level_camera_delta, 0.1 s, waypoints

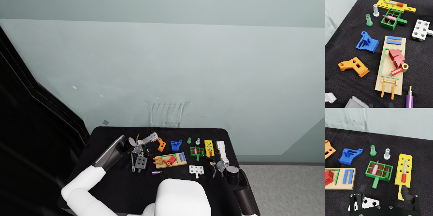R 347 981 531, -15 59 80, 98 0 18, 68. L -62 1029 569, 48 83 29, 38 10 -92, 30. Camera 1197, 2 71 70, 100 -3 0

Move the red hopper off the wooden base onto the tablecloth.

R500500500500500499500 L520512504499527506499
